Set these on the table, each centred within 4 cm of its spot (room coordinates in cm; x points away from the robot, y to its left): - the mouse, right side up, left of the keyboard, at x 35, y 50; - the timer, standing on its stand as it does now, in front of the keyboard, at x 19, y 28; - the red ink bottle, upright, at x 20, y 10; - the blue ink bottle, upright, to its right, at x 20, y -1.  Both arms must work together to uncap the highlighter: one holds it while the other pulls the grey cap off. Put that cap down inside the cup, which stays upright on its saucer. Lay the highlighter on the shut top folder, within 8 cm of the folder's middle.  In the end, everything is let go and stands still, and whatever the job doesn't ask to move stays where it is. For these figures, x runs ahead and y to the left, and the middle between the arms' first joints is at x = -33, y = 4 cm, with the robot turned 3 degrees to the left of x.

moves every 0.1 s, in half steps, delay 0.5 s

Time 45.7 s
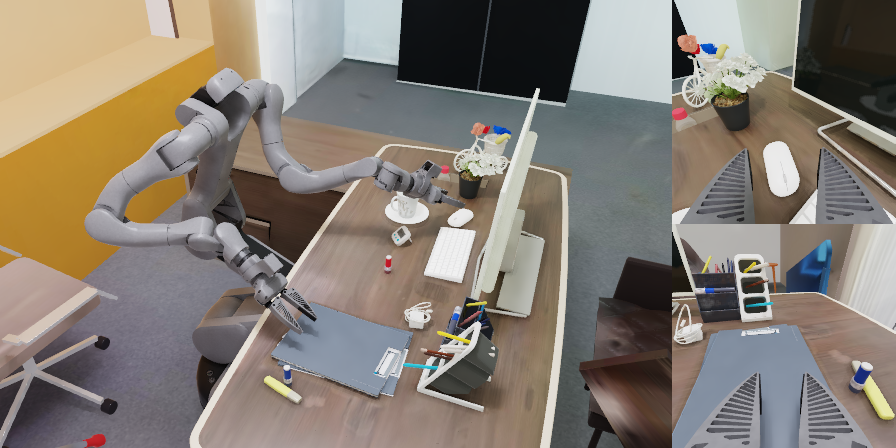C534 R481790547570548447440499420053e338740605 L609781701576551541548499412089e470756698

R467502454501514497500 L497494499
R467500454501514497500 L497494499502502499500
R474502464500512500500e509512520 L497494499
R481502474500510500500e510512519 L497496499502502499500
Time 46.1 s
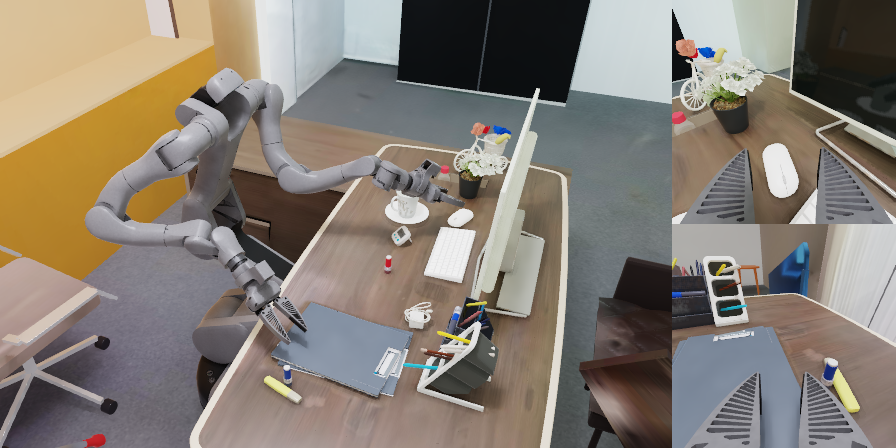C534 R474790537564547439432499427053e338741610 L609780701577550540546499411089e469756699

R483504477500508500500
R482506478499506503500 L498498501500502500500
R485504481
R487504484500504500500 L498498501
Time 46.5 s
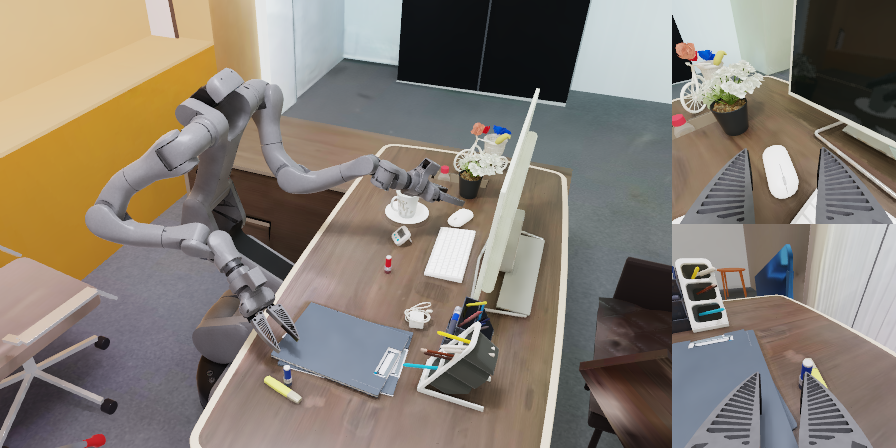C534 R468790529559546434426501433053e338741612 L609778701578549539545499411089e469757700

R489506488e507508512 L499500498500502500500
R492502489500504500500 L499500498
R491502487 L497500499
R490506490501504502500 L498498496
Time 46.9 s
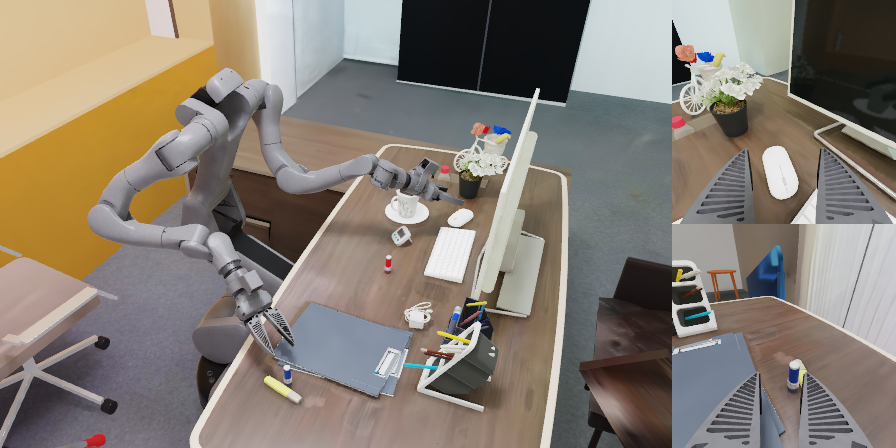C534 R466790525557545431422501437053e339743614 L609778701579548539545499410089e468757700

R491506491
R493506495
R495508498
R496508500
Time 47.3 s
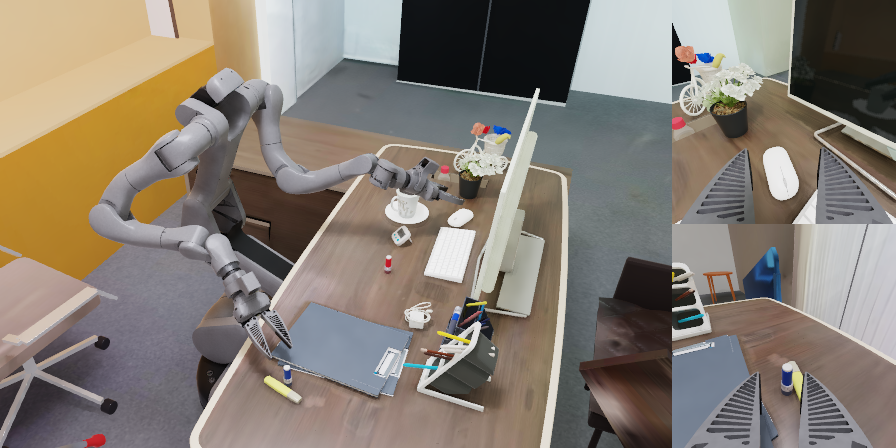C534 R464790523556545430421502439053e340744616 L608777701579548538544499410089e468757700

R496508500
R496508500
R496508500
R496508500
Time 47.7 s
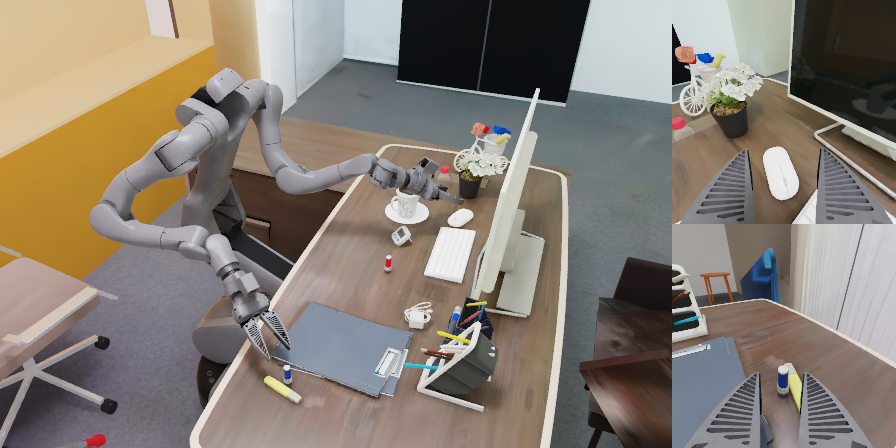C534 R464789521555544429420502440053e340744616 L608777701579548538544499410089e468758700

R497506499
hold
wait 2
R506516490
R516530478
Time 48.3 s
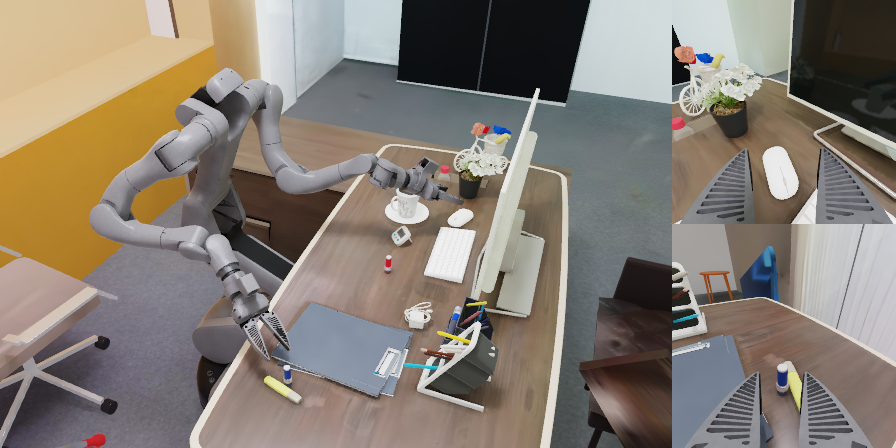C534 R463790521554545429420501440053e341744616 L608777701579548538544499410089e468758700

R525532478
R525524478
R521516480
R518510483
R515502490
R513500491
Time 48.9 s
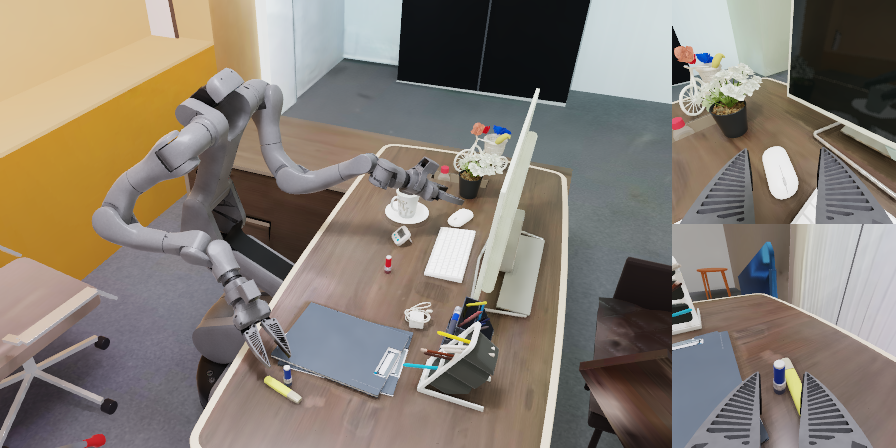C534 R464795519553546429420501440053e343746615 L608777701579548538544499410089e468758700

R513500491
R513498491
R511498492
R511498492
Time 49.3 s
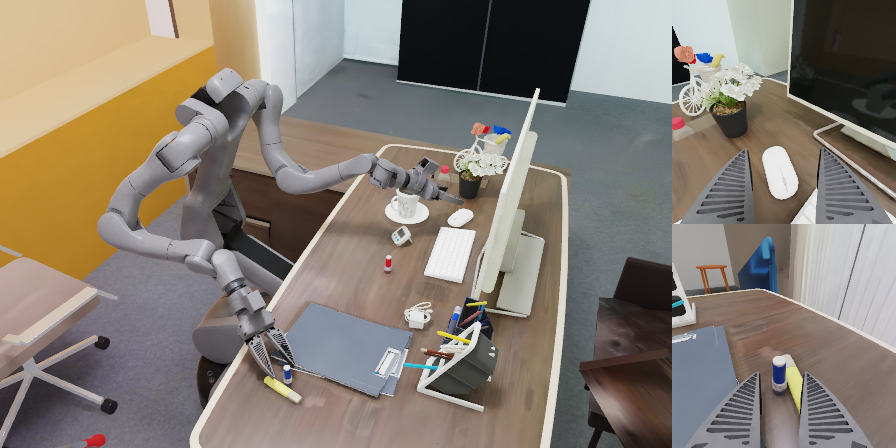C534 R467800515553547430420501440053e347749613 L608777701579548538544499410089e468758700

R512498493
R512498493
R509494495496500497460
R508492498496500497460
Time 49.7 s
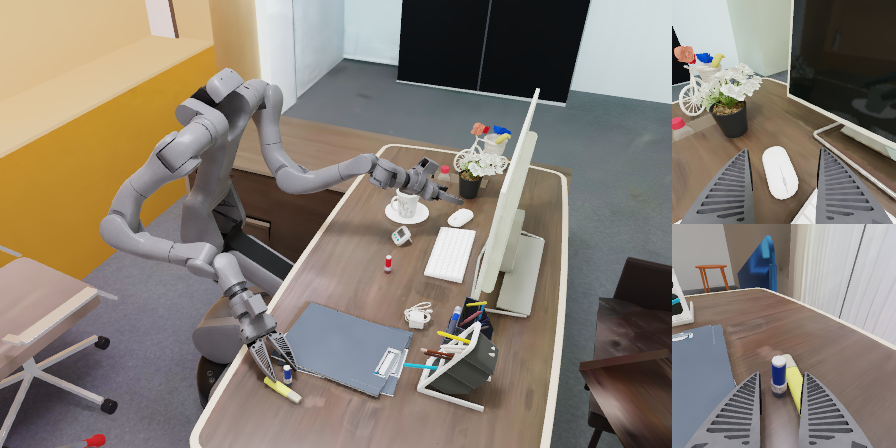C534 R468802514553547429420501440053e348750612 L608777701579548538544499410089e468758700

R506492499499500498465
R505490497499500498483
R504492500499500498483
R502494499499500498483
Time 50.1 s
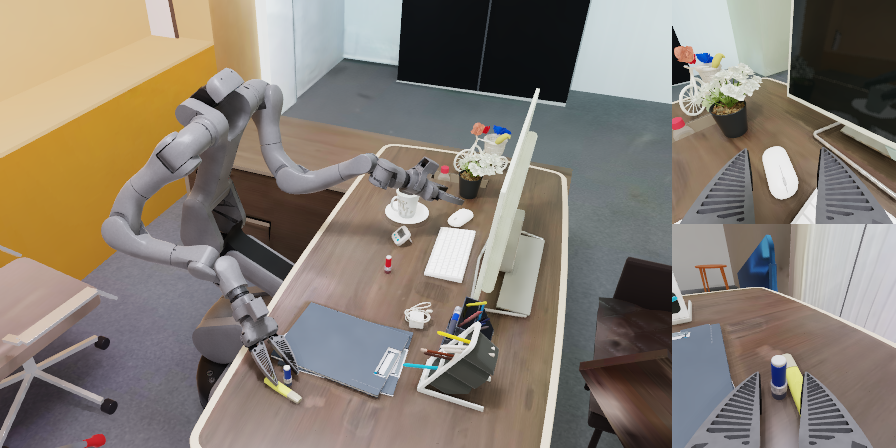C534 R469803513553547429420500440044e349751611 L608777701579548538544499410089e468758700

R502494499
R502494499
R504494498
R504494500
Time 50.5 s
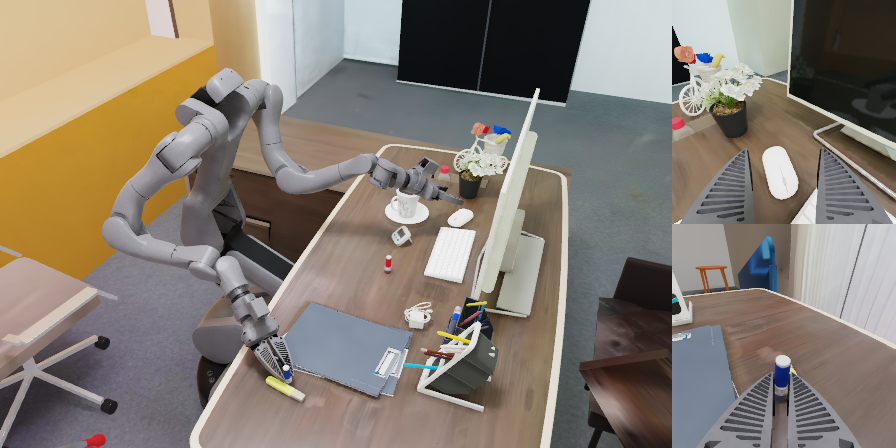C534 R469803513553546429420500440017e350751611 L608777701579548538544499410089e468758700

R503496501
R502496499
R502496499
R504494500
R502494499
R502496499
R502496499
R502496499
R502494499
R506470503
R509446509499498498490
R525442539501488502490
R541444564499480503490
R545466571499478503490
R540488567501480502490
R541500569501478502490
R526504545501486502490
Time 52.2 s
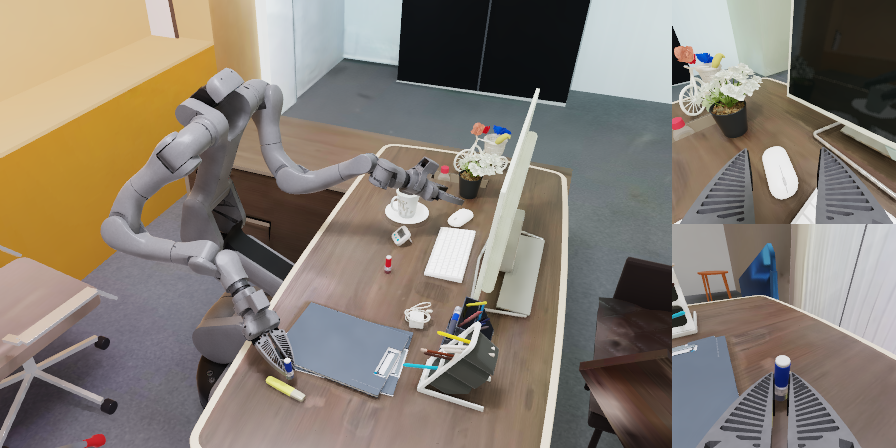C534 R472795514555545430421502439017e349751610 L608777701579548538544499410089e468758700

R525506543499486503490e499500498
R534504556499482503490
R542504566499478503490
R529502541499486503490
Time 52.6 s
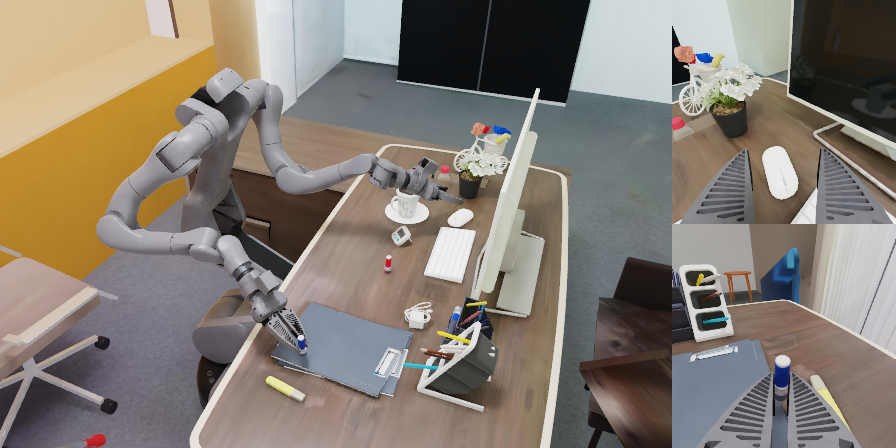C534 R480788526564545438430501429017e347749607 L608777701579548538544499410089e468758700

R529502541499486503490
R536502556500482500490
R542502566500478500490
R528500540498486501490
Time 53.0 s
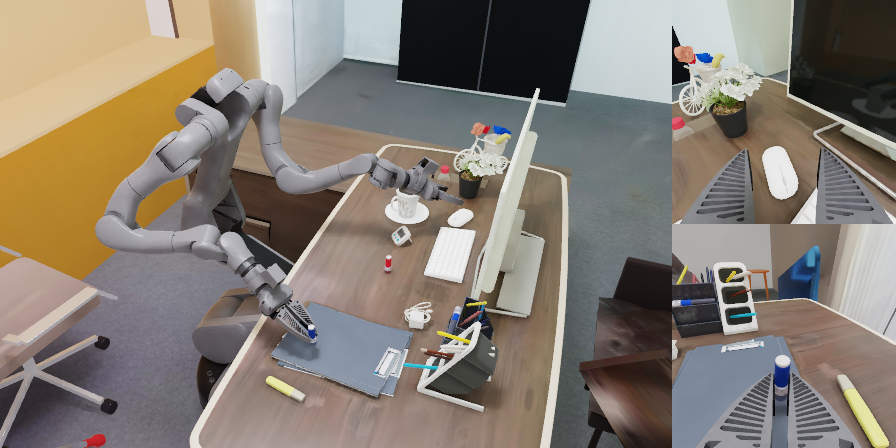C534 R486789536571545446438501421017e346748606 L608777701579548538544499410089e468758700

R530498540498486501490
R536502556498482501490
R543502563498478501490
R528502540498486501490
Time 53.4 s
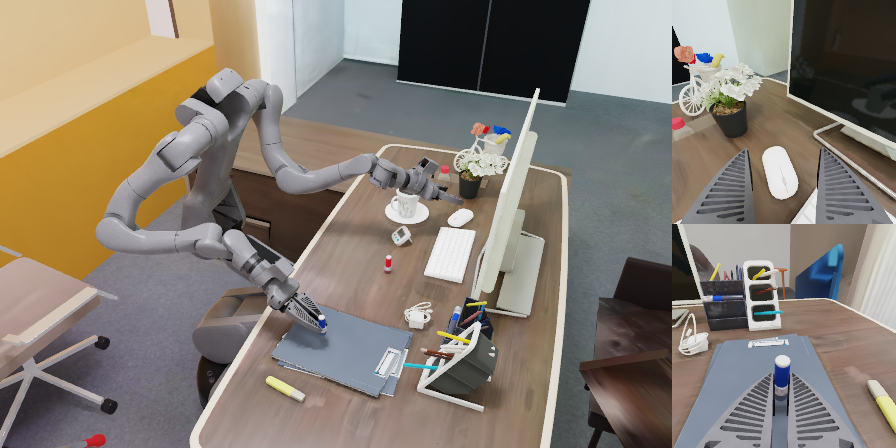C534 R493789546576546454448501415017e347748603 L608777701579548538544499410089e468758700

R528502540498486501490e515510494
R533504555499482503490e520512491
R540504563501480502490
R528502540500486500490
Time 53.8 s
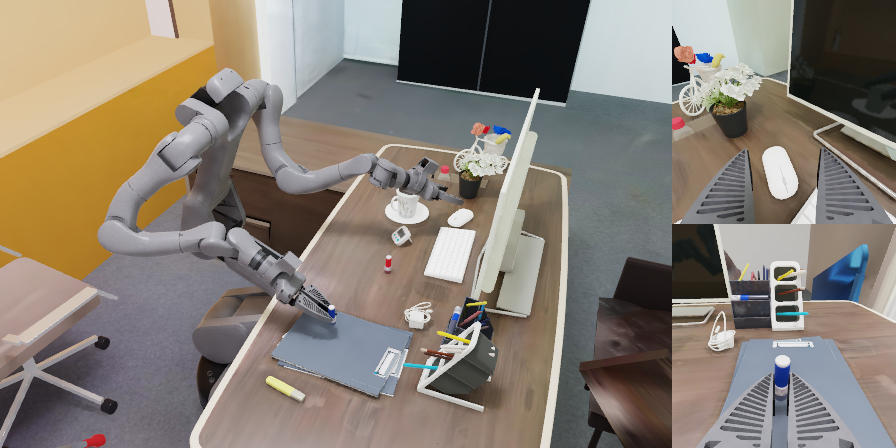C534 R500789556581545463458501409017e348748600 L608777701579548538544499410089e468758700

R528502540498486501490
R535504554498482501490
R542502562498480501490
R526502536498486501490
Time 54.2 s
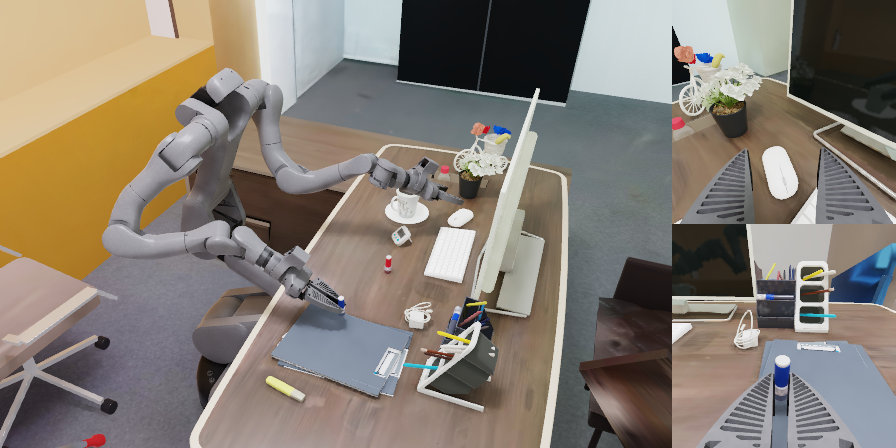C534 R507789566585546472468501405017e352750597 L608777701579548538544499410089e468758700

R529502537498486501490
R534504552498482501490
R542502562498480501490
R528500535498488501490
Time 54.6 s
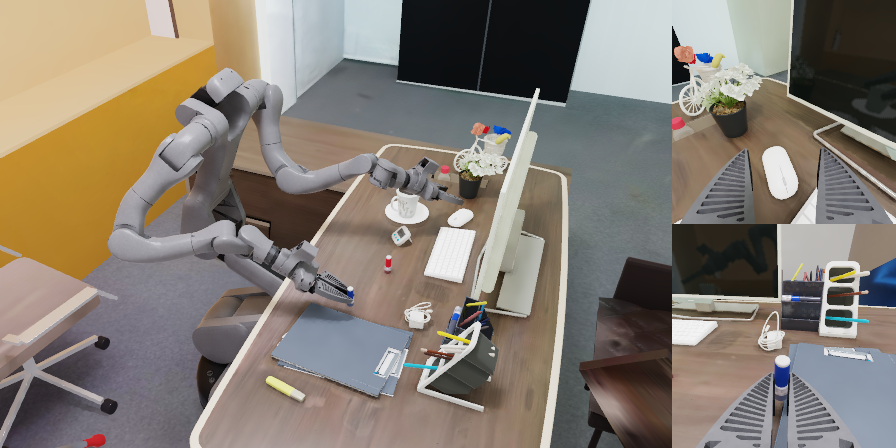C534 R513789576587546482479502402017e356751593 L608777701579548538544499410089e468758700

R528502535498488501490
R535510554499482503490
R543510559498480501490
R528504532497488499490e532512497
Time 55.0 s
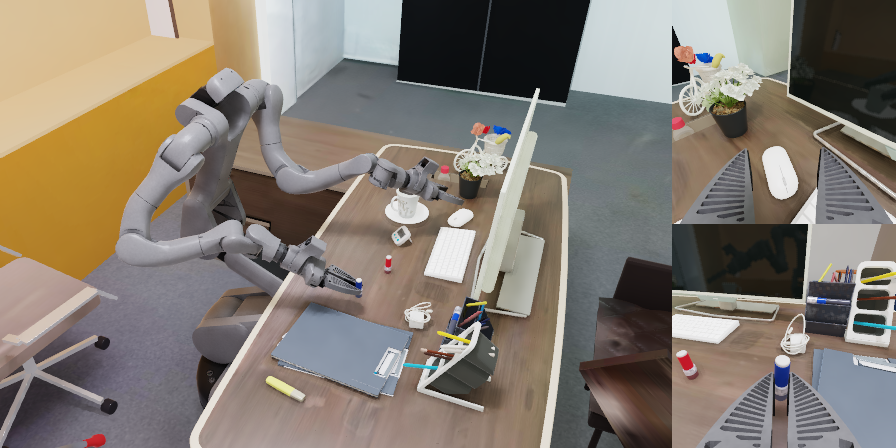C534 R520789586589546492491502400017e361753590 L608777701579548538544499410089e468758700

R522514525497490499490e522510504
R520530530498490501490
R522528529500492500490
R523514522499494498490
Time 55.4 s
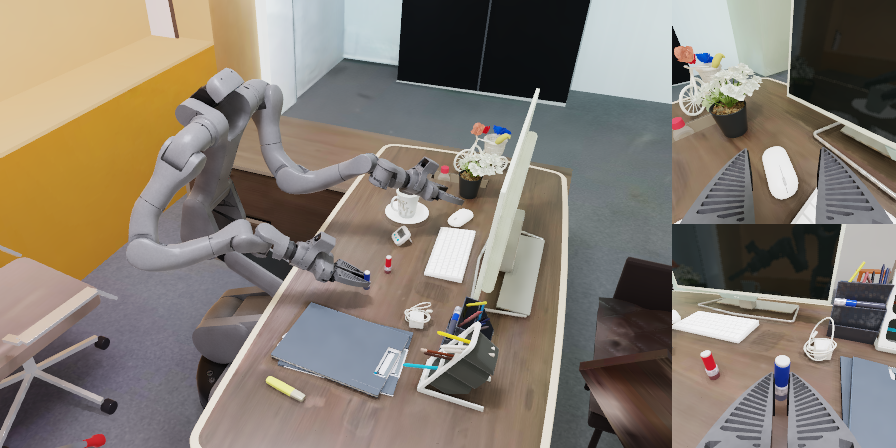C534 R526790596589546502502502400017e368755587 L608777701579548538544499410089e468758700

R517504516
R513506507
R509510504
R506510503
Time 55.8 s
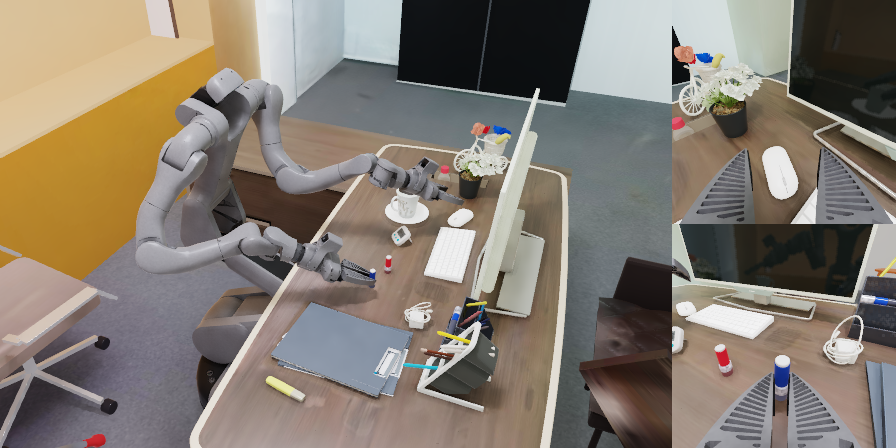C534 R530796603588547509509501400017e373757587 L608777701579548538544499410089e468758700

R505506504
R505506504
R505506504
R505506504
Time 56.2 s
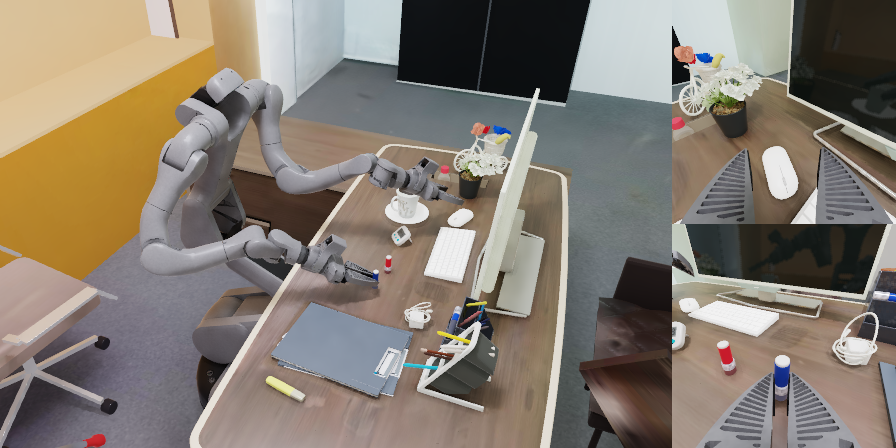C534 R533799605588547510511500401017e376758587 L608777701579548538544499410089e468758700

R505504504
R505500504
R506496503
R505494502
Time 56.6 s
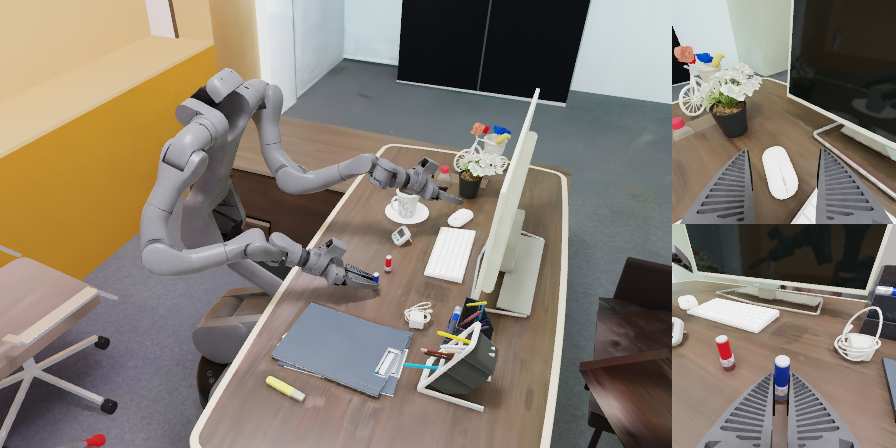C534 R533802606588547510511500401017e375758588 L608777701579548538544499410089e468758700

R504494503501498497534
R504494503501498497534
R503496501499500498527
R502494499
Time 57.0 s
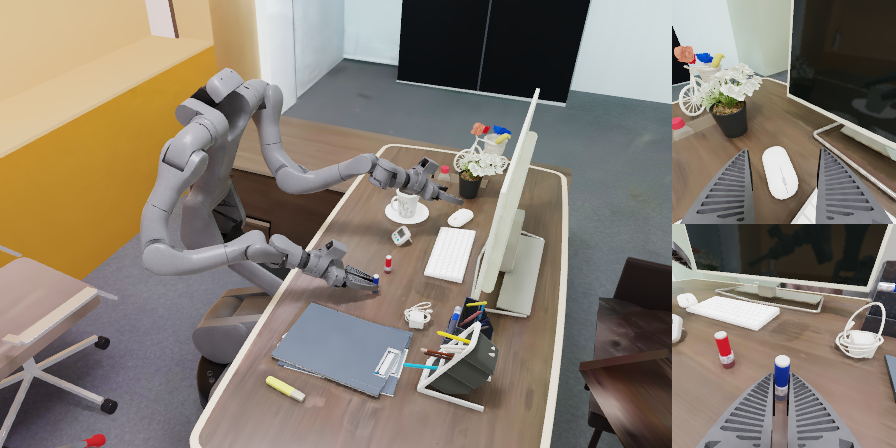C534 R533803606588547510511501401017e375758588 L608777701579548538544499410089e468758700

R502496499
hold
hold
hold
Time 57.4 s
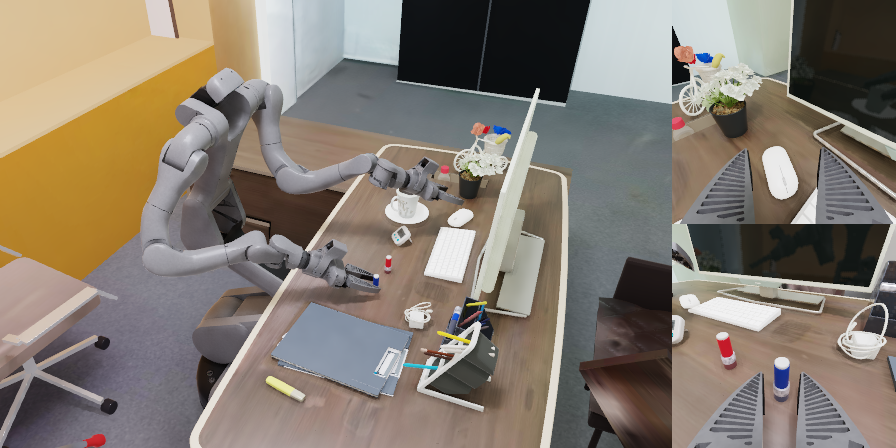C534 R533803606588547511512501401047e376758588 L608777701579548538544499410089e468758700

hold
hold
hold
hold
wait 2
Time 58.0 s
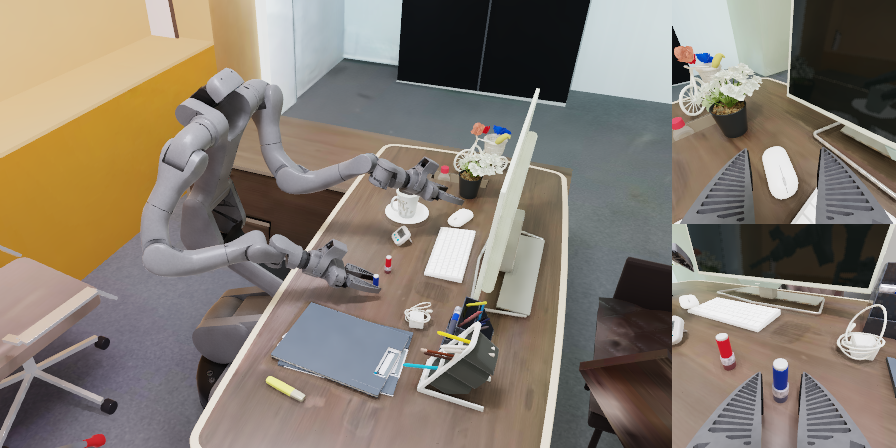C534 R534803606588546511512501401049e375758588 L608777701579548538544499410089e468758700

R483480498
R466462495
R441454486502500504500
R419456480502502508500
R421480467501506511500
R432508461502508512500
R439514453502510512500
R457514475500506509500
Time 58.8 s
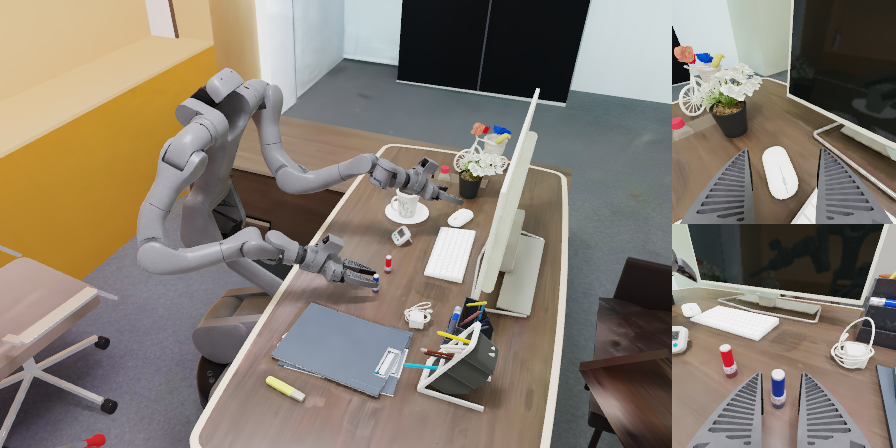C534 R531795604589544510511500401049e372756587 L608777701579548538544499410089e468758700

R461518473501506511500
R457514453503510510500
R449516443503512510500e471492522
R461518473503506510500e481496519
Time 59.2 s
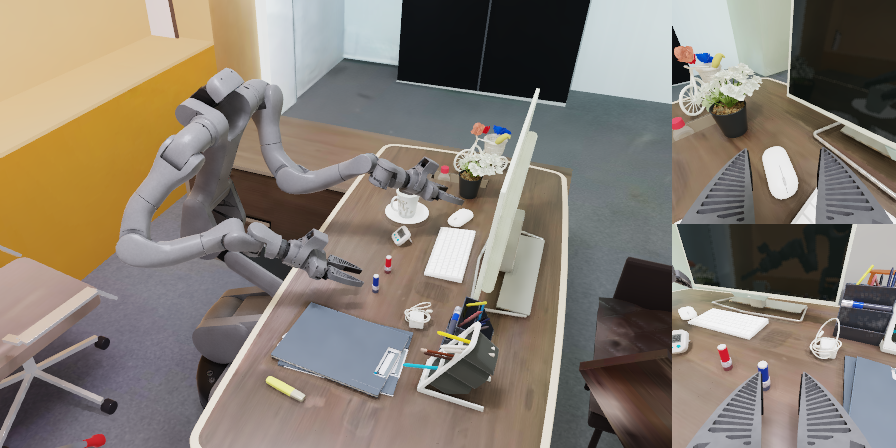C534 R519788595588547506505502400049e361750585 L608777701579548538544499410089e468758700

R461518473503506510500
R457512453503510510500
R449516446504512512500
R463516472503506510500
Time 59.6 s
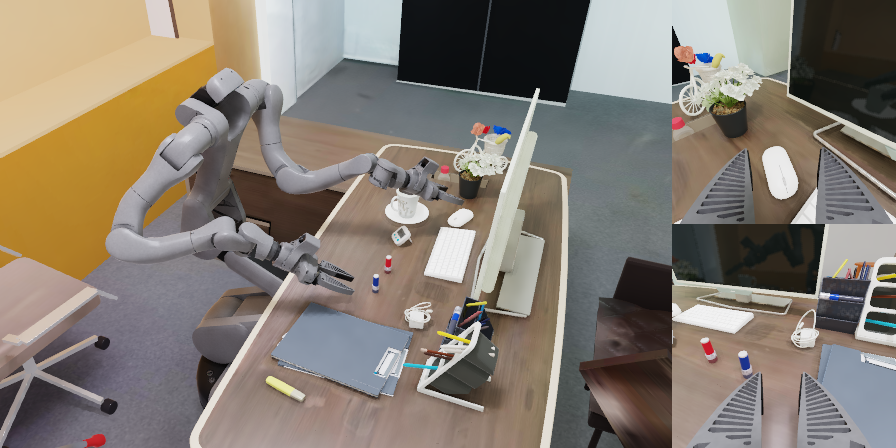C534 R512788586586550500498502400049e356748586 L608777701579548538544499410089e468758700

R463516472503506510500
R456512455503510510500
R450514448504512512500
R464514471503508510500
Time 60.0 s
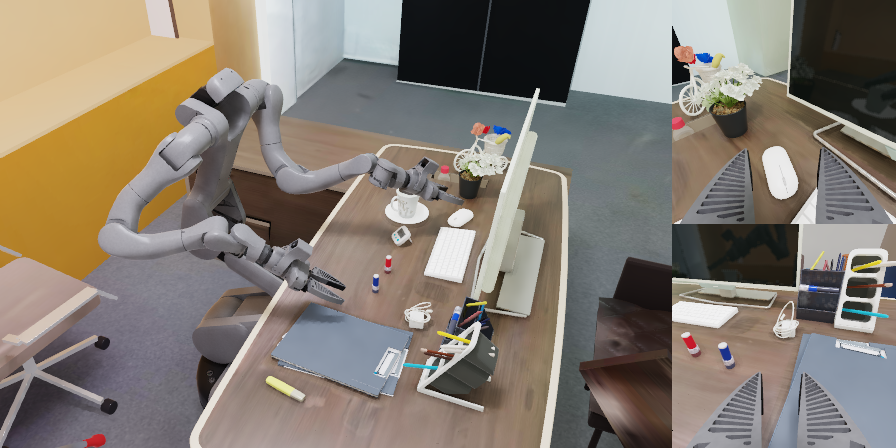C534 R505789576584554494491503400049e352746589 L608777701579548538544499410089e468758700

R464514467502508508500
R457510453503510510500
R449514446504512512500
R463514470502508508500
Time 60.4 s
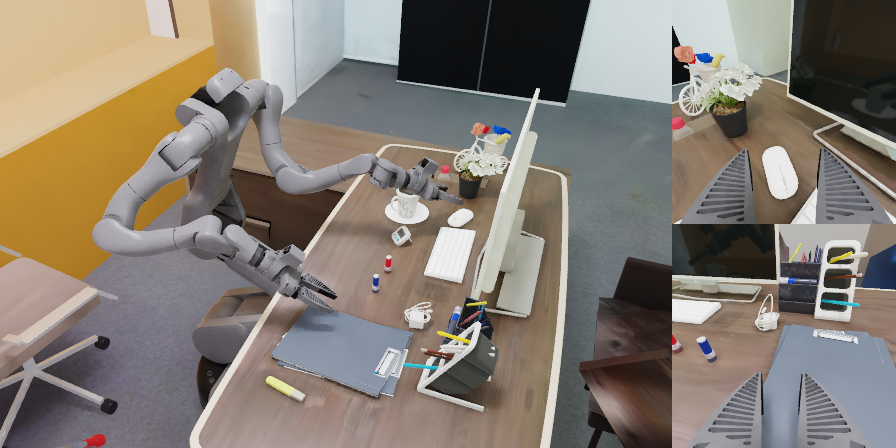C534 R498789567581558489484504401049e350745590 L608777701579548538544499410089e468758700

R463516468502508508500
R455514454503510510500
R449514443504512512500e506506499
R465512469503508510500e506506499
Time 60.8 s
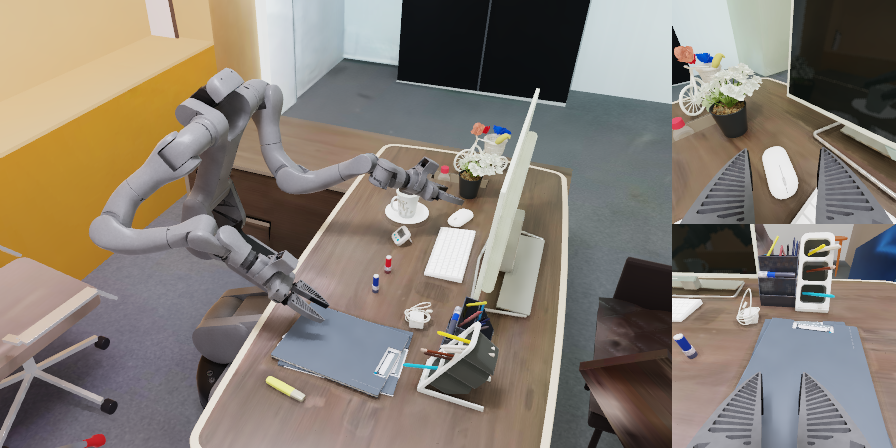C534 R491789558578561484477504403049e348744591 L608777701579548538544499410089e468758700

R468510469504508507500
R458508454503510510500
R450510445504512512500
R467508468502506508500
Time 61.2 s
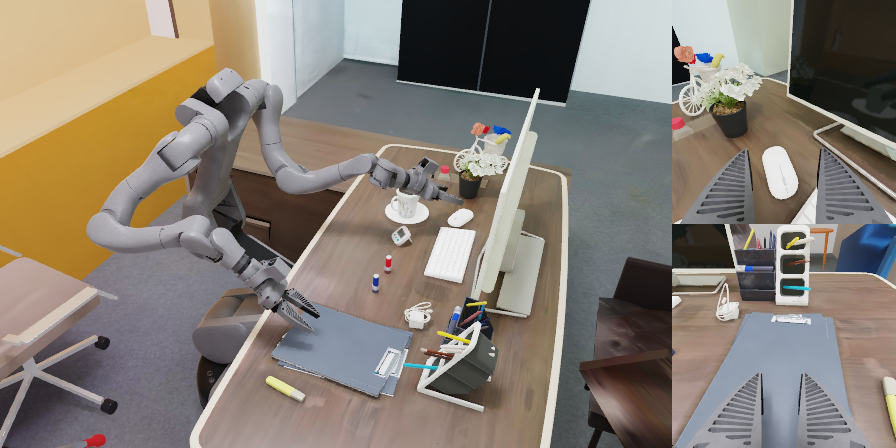C534 R484790548574564479470504405049e348744591 L608777701579548538544499410089e468758700

R469508467501506506500e492482484
R458510454502510508500e489476479
R454506443503512510500
R472502465503506505500
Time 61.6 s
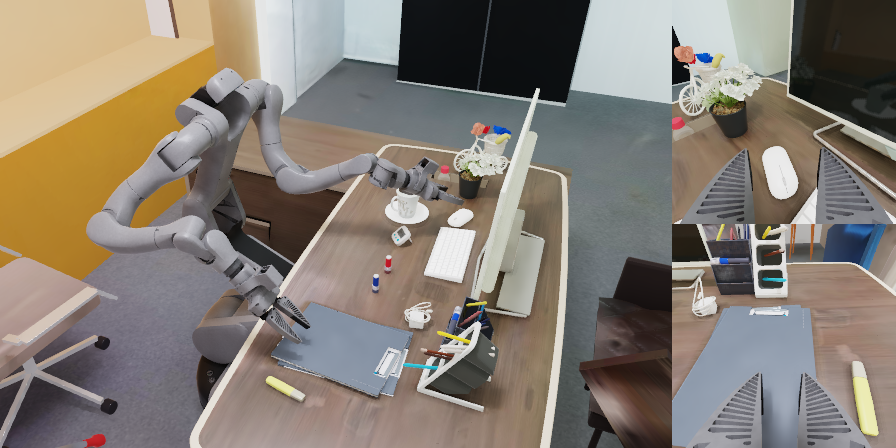C534 R477791539569568475462504407049e348744590 L608777701579548538544499410089e468758700

R472506469503506505500
R469508467502508508500e491476480
R467508468502508508500e490470476
R474502473501504506500
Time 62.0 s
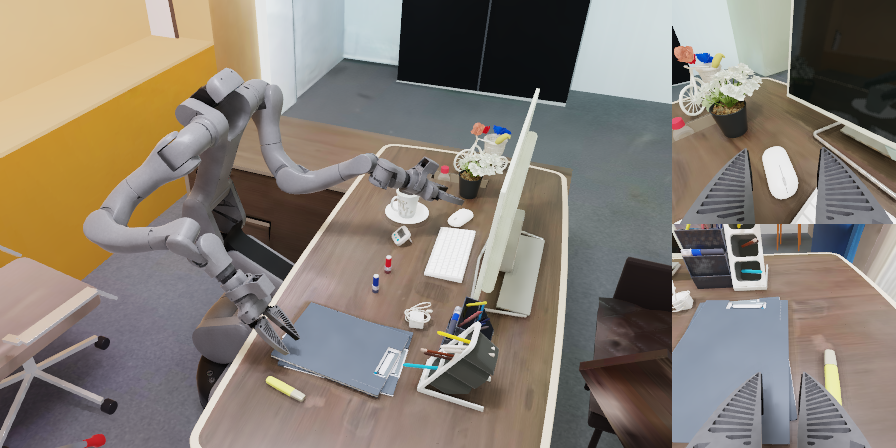C534 R470792529564571471456503410049e348741587 L608777701579548538544499410089e468758700

R483500482
R488502486501502502500
R486504487502504504500
R486500487e491478487
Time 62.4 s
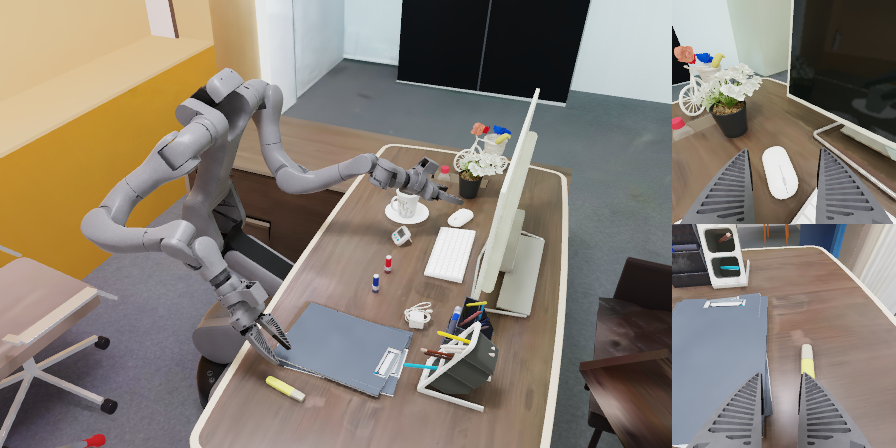C534 R465792522559574468450502413049e347739584 L608777701579548538544499410089e468758700

R489502492e488474486
R492502493501502502500
R494500492
R494496492
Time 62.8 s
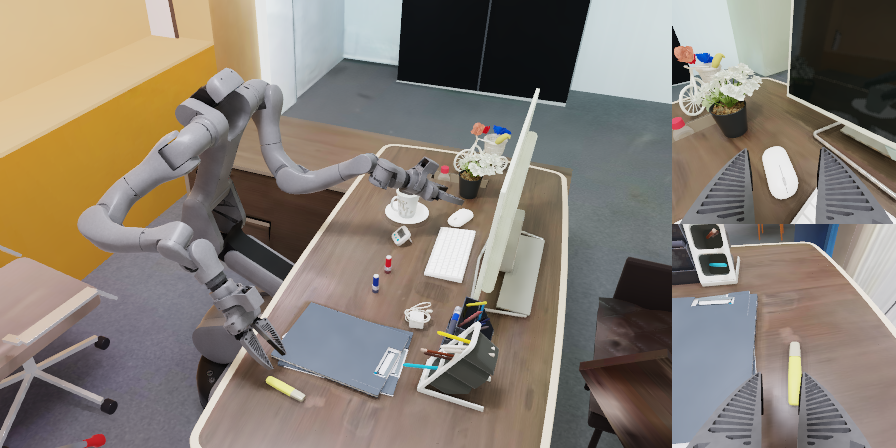C534 R462792517557575467448501415049e346736582 L608777701579548538544499410089e468758700

R494496492501502502500
R494500494e495488491
Re494488494
hold
